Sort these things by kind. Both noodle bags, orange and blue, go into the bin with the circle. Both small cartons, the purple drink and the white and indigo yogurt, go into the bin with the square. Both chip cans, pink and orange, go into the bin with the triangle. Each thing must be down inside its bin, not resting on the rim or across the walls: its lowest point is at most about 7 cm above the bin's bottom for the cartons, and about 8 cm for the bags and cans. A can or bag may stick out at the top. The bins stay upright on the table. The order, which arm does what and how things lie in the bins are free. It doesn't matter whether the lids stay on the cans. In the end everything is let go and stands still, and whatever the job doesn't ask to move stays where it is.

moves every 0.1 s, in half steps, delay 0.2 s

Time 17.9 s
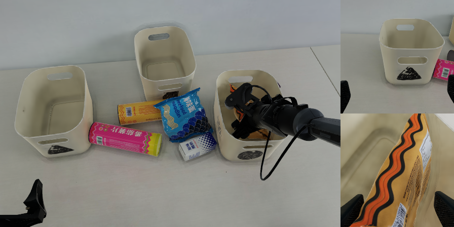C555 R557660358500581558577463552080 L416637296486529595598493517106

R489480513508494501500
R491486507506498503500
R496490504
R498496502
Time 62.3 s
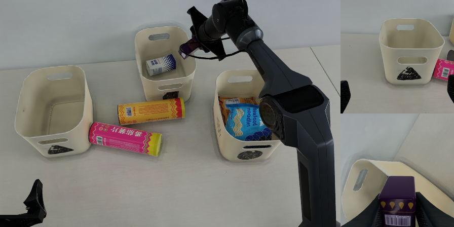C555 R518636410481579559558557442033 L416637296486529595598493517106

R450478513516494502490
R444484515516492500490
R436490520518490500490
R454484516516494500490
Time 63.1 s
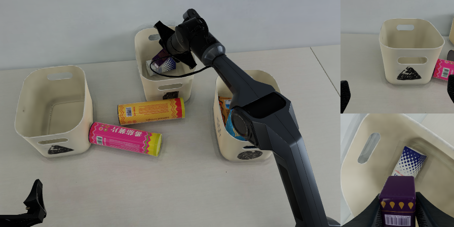C555 R498646410477576561567558454033 L416637296486529595598493517106

R474524518511490493490
R480524518511490491490
R486522517509490491490
R492498515511492495490
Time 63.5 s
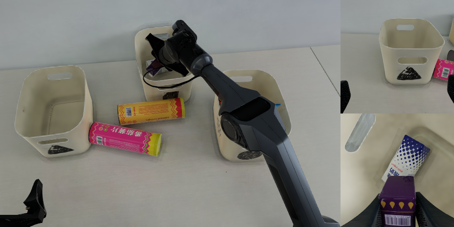C555 R493657410478577560572554457033 L416637296486529595598493517106

R497490514511494495490
R499488514509494495490
R499496512507494493490
R501490510507494495490
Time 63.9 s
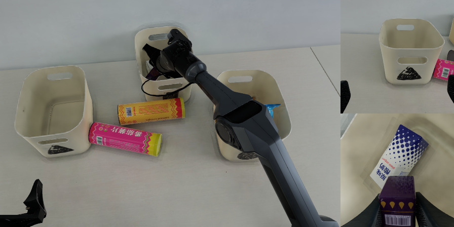C555 R491664410479578560576551460033 L416637296486529595598493517106

R503484508506496497490
R503478508506496497490
R503480510506496497490
R503484508506496497490
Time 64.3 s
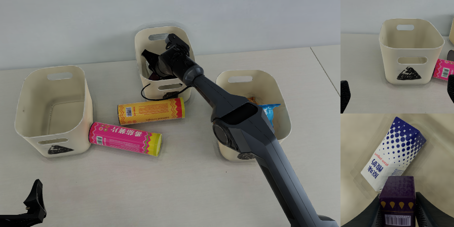C555 R491668410481579558579548462033 L416637296486529595598493517106

R503484508504496496490
R503484508504498496490
R503484510504498496490
R505484509
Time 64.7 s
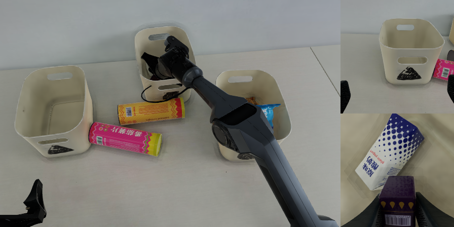C555 R491670410481579558581546463033 L416637296486529595598493517106

R505484509
R505484507
R505484507
R507484507
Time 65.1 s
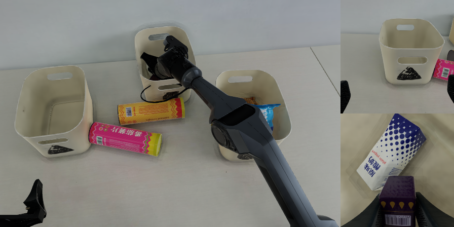C555 R491670410482579558581546463033 L416637296486529595598493517106

R507484507
R505484507
R505486507
R505486507
R503486506
R503488506
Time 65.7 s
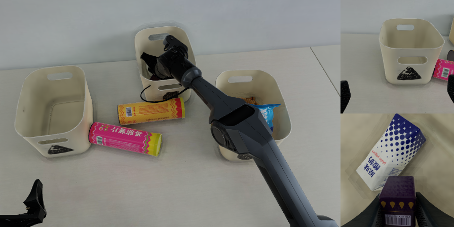C555 R491670410482579558582544464033 L416637296486529595598493517106

R502490504
R502494502
R500494502
R500494502
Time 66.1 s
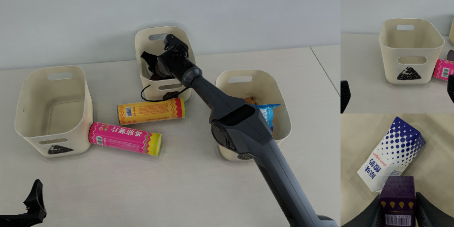C555 R491669410483579558582545464033 L416637296486529595598493517106

R498494502
R498494502
R498496500
R498496500
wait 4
R500500500500500500521
R500502500500500500521
R500504498500500500517
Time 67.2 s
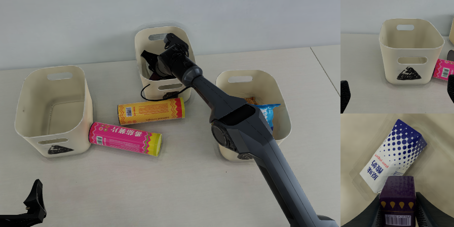C555 R491668411482579559582545464036 L416637296486529595598493517106

R502508498
R502514496
R502514496
R502512496
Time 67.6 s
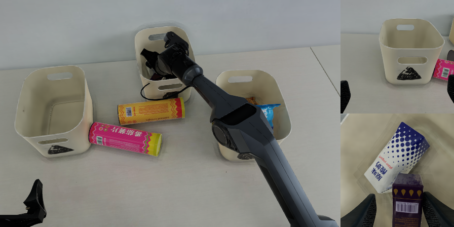C555 R491667411481578560581547465053 L416637296486529595598493517106

R500508498
R500506498
R500506498
R500506500
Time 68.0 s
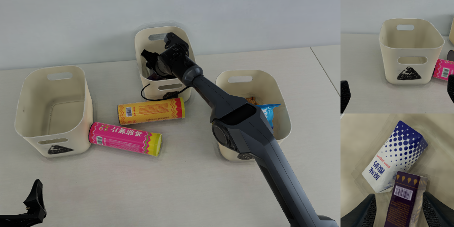C555 R491667411482578560581546465053 L416637296486529595598493517106

R500504500
hold
R500478500502496496500 L503504510491500489500
R500454500505492494500 L506506521482500480500
R502434496507488491500 L511504533477500470500
R505420494507488491500 L516496542475498465500
